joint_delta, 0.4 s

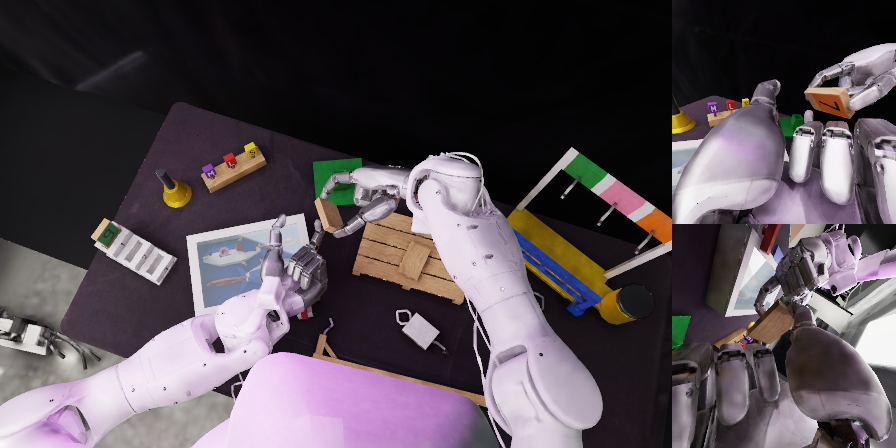R joints 78 -6 18 43 -89 43 20, 483 115 180, -61 50 -62, -78 -53 34, 69, tips -61 -55 199, -59 -139 199, -27 -77 97, -7 -80 91, 11 -88 81. L joints 12 -47 49 116 67 -3 25, 452 172 182, 92 9 37, 30 -78 -55, 62, tips -56 60 196, -55 131 197, -27 77 97, -6 80 92, 12 87 83. Camera 179 28 1032, 32 10 -94, 28 -96 0

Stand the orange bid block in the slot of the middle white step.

R500500500500500500500456 L549483414499404449490503t500500500i500500500
